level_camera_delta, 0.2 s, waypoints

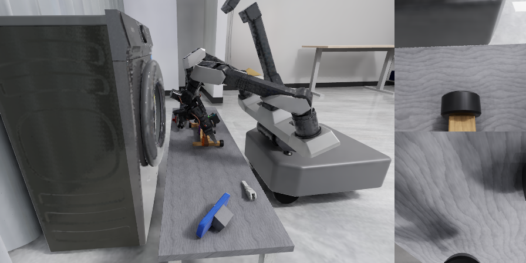R -98 433 1174, -17 75 -64, 97 0 -25, 33. L 82 436 957, 48 87 2, 4 1 -100, 17. Camera 770, 0 37 93, 100 1 0

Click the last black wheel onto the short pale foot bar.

R500490500500500500467 L501500500501500500483
